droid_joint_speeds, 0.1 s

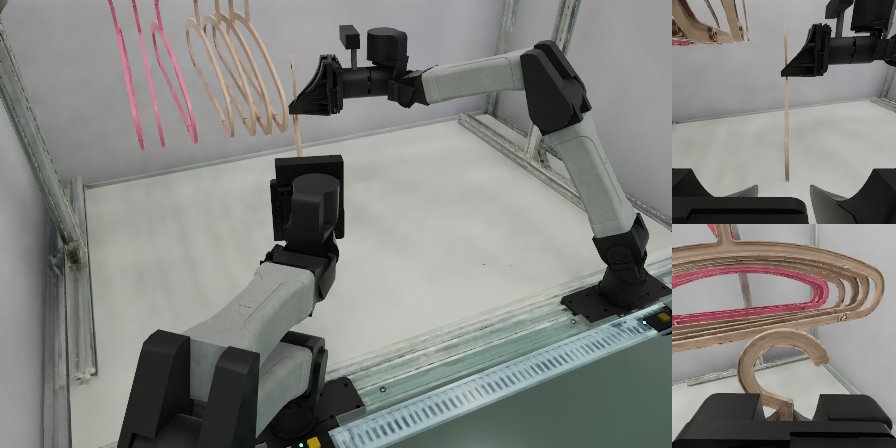R joints 31 127 106 19 -43 3, 481 112 233, 29 96 -2, 95 -29 -7, 12. L joints -40 30 12 12 -24 -2, 248 184 151, 96 -27 -10, -28 -96 -1, 57. Camera -414 422 629, 75 -33 -58, -41 -91 0

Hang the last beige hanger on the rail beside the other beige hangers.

[0.00, 0.00, 0.00, 0.00, 0.00, 0.00, 1.00, 0.13, 0.47, 0.06, 0.41, 0.12, 0.01, 0.22]
